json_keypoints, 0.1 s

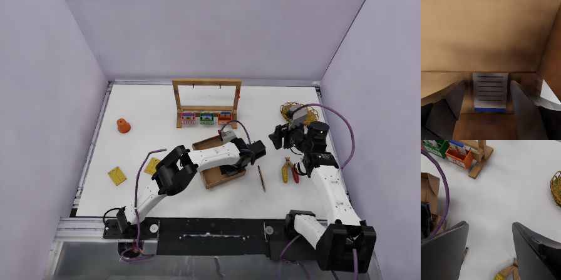R 330 -253 201, 81 40 -42, 44 -90 0, 56. L 266 -74 23, 45 20 -87, 38 -93 -2, 63. Camera -149 10 974, 50 0 -87, 1 -100 1
{"right": {"points": [233.0, -301.1, 250.9, 313.6, -218.4, 200.7, 347.4, -286.6, 200.4]}, "left": {"points": [211.9, -97.8, 127.4, 281.6, -111.9, 22.3, 250.5, -35.2, 24.0]}}

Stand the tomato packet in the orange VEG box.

{"right": {"points": [233.0, -301.1, 250.9, 313.4, -218.1, 200.7, 347.6, -287.0, 200.5]}, "left": {"points": [211.8, -98.4, 134.3, 282.4, -114.3, 30.0, 251.4, -37.9, 30.0]}}
